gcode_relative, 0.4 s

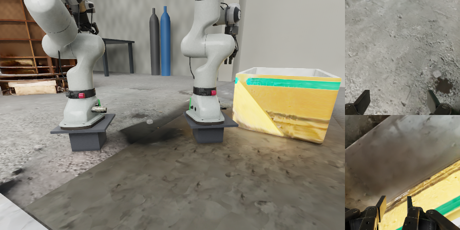R 363 -561 391, 0 1 -100, 37 -93 -1, 36. L 354 358 529, 50 -1 -86, 0 -100 1, 88. Camera -918 -55 435, 95 -9 -31, -9 -100 0

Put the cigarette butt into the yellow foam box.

T1 G91 G1 X34.0 Y93.8 Z-48.2 A0.2 B0.0 C9.0 S36.0
